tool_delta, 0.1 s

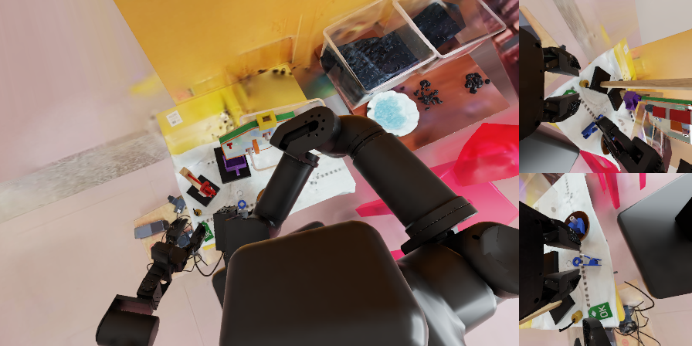R -53 849 95, 10 96 26, -99 12 -7, 46. L -221 859 61, 25 57 78, 95 0 -30, 42. Camera 900, 1 96 27, 100 -1 0

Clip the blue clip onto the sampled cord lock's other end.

R500499502500500500501 L500500500500500500501
